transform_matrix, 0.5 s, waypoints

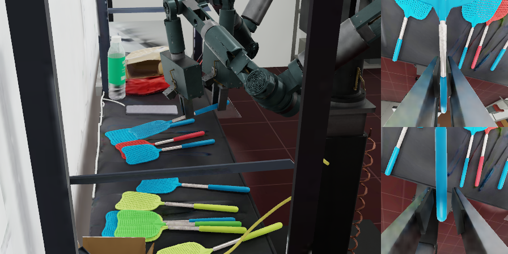R 334 -11 160, 7 3 -100, 31 -95 0, 25. L 422 18 152, -16 -5 -99, 31 -95 0, 7. Camera 559 1179 658, -11 -90 -42, -99 12 0
right matrix: 0.950 0.305 0.068 0.334 0.304 -0.952 0.026 -0.011 0.072 -0.004 -0.997 0.160; gripper: 0.025
left matrix: 0.938 0.308 -0.156 0.422 0.305 -0.951 -0.049 0.018 -0.163 -0.001 -0.987 0.152; gripper: 0.007

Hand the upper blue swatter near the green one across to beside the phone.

right matrix: 0.949 0.308 0.068 0.334 0.307 -0.951 0.027 -0.011 0.072 -0.004 -0.997 0.160; gripper: 0.000
left matrix: 0.938 0.310 -0.155 0.422 0.306 -0.951 -0.050 0.018 -0.163 0.000 -0.987 0.152; gripper: 0.020
